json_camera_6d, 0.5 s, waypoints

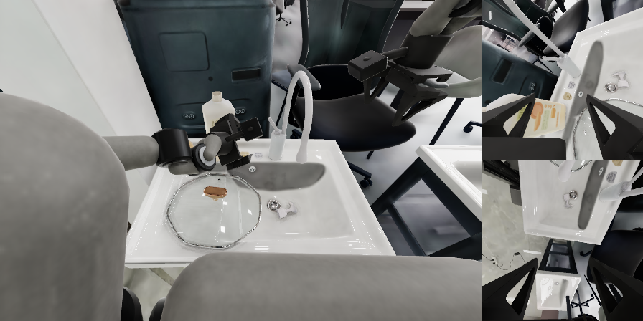R 298 -108 387, -1 69 72, -17 -71 68, 86. L 7 -58 535, 56 -16 81, 33 94 -4, 89. Base. Camera 500, 0 -69 -72
{"right": {"position": [0.298, -0.108, 0.387], "rotation": [-0.986, 0.115, -0.119, -0.166, -0.711, 0.684], "gripper": 0.086}, "left": {"position": [0.007, -0.058, 0.535], "rotation": [0.758, -0.293, -0.583, 0.330, 0.943, -0.044], "gripper": 0.089}, "base": [0.000, 0.000, 0.000]}

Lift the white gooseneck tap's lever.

{"right": {"position": [0.298, -0.109, 0.387], "rotation": [-0.986, 0.115, -0.118, -0.165, -0.710, 0.684], "gripper": 0.087}, "left": {"position": [0.003, -0.052, 0.530], "rotation": [0.759, -0.292, -0.582, 0.330, 0.943, -0.043], "gripper": 0.090}, "base": [0.000, 0.000, 0.001]}
